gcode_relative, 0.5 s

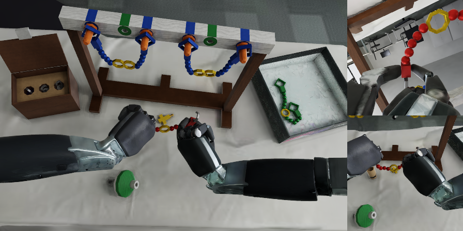R 408 -86 151, 97 2 -22, 7 91 40, 13, tips 9 21 126, 9 67 142, -2 35 87, -18 32 83, -36 29 82. L 408 39 154, 70 -9 -71, 29 -87 40, 12, tips -8 15 126, -4 60 142, 4 34 85, 21 31 80, 37 31 78. Camera 154 1 757, 40 -7 -91, -1 -100 7

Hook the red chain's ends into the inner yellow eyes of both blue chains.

T1 G91 G1 X24.6 Y5.2 Z51.9 A0.9 B-21.5 C-9.3 S0.0
T2 G91 G1 X36.4 Y12.4 Z52.4 A3.8 B-33.1 C-3.9 S0.0
